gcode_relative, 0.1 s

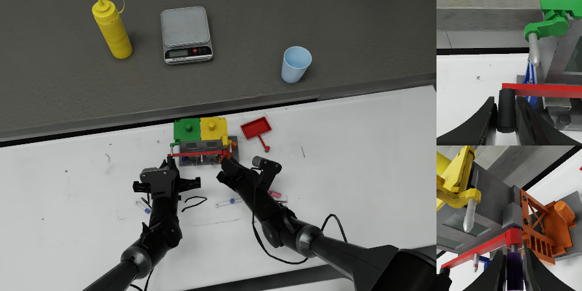R 394 -58 97, 84 36 -41, -5 -70 -71, 12. L 411 93 96, 87 -7 -49, -8 -100 0, 13. Camera 161 1 794, 38 -5 -92, -14 -99 0

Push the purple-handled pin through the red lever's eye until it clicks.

T1 G91 G1 X1.2 Y-0.1 Z0.0 A0.0 B0.0 C0.0 S0.0
T2 G91 G1 X0.0 Y0.0 Z0.0 A0.0 B0.1 C-0.1 S0.0
